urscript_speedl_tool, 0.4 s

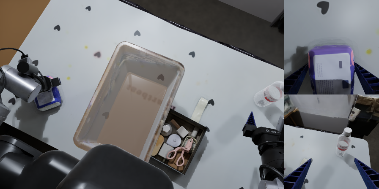R 396 859 135, 18 55 81, 98 -4 -19, 103. L -395 1075 286, -8 97 24, 95 0 32, 103. Camera 1105, 0 97 24, 100 0 0

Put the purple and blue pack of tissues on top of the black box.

speedl(in_tool([0.000, 0.000, 0.000, 0.00, 0.00, 0.00]), a=5) # right
rq_move(0) # right
speedl(in_tool([-0.002, -0.002, 0.005, 0.00, 0.00, 0.00]), a=5) # left
rq_move(0) # left
